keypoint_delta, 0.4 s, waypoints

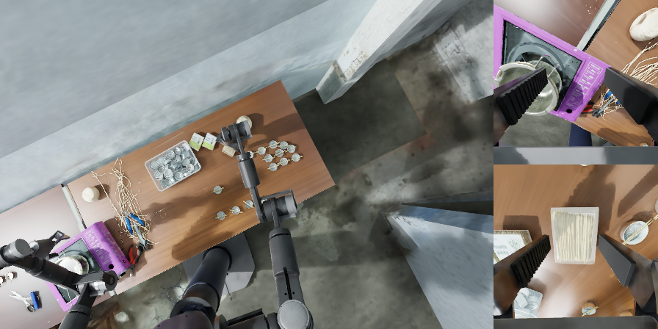R -81 1390 192, 0 100 0, 90 0 -44, 67. L -775 1228 -250, -3 100 -5, 48 6 87, 74. Camera 1431, 0 100 7, 100 0 0

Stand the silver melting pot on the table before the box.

R502460494495500501504500497 L499498500498501500499501500
